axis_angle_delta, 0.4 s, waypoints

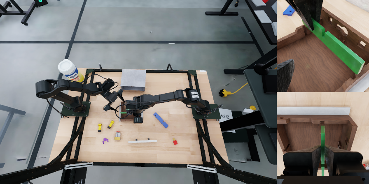R -31 40 63, -1 26 -97, -100 -5 0, 6. L 4 148 92, -48 -71 -51, -82 57 -1, 79. Camera -243 14 920, 40 1 -92, 2 -100 0

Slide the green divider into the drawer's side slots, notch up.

right position: 0.1 0.1 -0.2; rotation: -0.69 0.00 0.73 0.8; gripper: 0.0
left position: 0.0 0.2 -0.2; rotation: -0.79 0.61 -0.06 1.0; gripper: 8.0
